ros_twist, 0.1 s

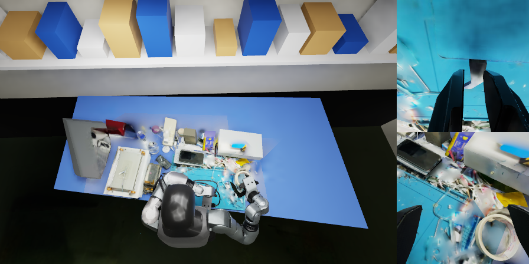R 177 -268 204, 73 37 -57, 42 -91 -5, 82. L 139 -113 41, 9 0 -100, 13 99 1, 17. Camera 18 -40 1157, 41 -2 -91, -1 -100 2

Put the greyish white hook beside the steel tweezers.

right_twist: {linear: {x: 0.000, y: 0.000, z: 0.000}, angular: {x: 0.00, y: 0.00, z: 0.00}}
right_gripper: {position: 0.082}
left_twist: {linear: {x: -0.028, y: 0.017, z: -0.001}, angular: {x: 0.00, y: 0.02, z: 0.22}}
left_gripper: {position: 0.000}
